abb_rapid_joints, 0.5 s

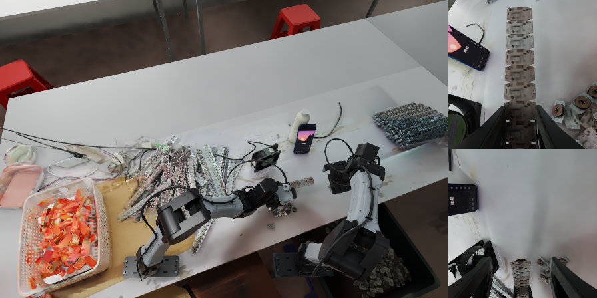R joints -30 80 65 -58 -15 49, 280 -389 159, 38 8 -92, -89 -22 -39, 58. L joints -63 121 72 19 -5 28, 271 -228 87, 46 -73 -50, -87 -25 -44, 30. Camera -88 4 974, 53 0 -85, -1 -100 -1
T_ROB_R: MoveAbsJ [-30.3,80.1,65.4,-57.8,-14.9,48.5], vmax, fine, tool0;
T_ROB_R: g_MoveTo 58.1;
T_ROB_L: MoveAbsJ [-63.3,121.5,72.4,19.0,-4.6,27.7], vmax, fine, tool0;
T_ROB_L: g_MoveTo 29.6;

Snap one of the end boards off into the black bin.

T_ROB_R: MoveAbsJ [-29.8,79.8,64.9,-57.0,-14.7,49.3], vmax, fine, tool0;
T_ROB_R: g_MoveTo 56.8;
T_ROB_L: MoveAbsJ [-63.8,121.9,73.2,21.1,-3.8,27.3], vmax, fine, tool0;
T_ROB_L: g_MoveTo 0.0;
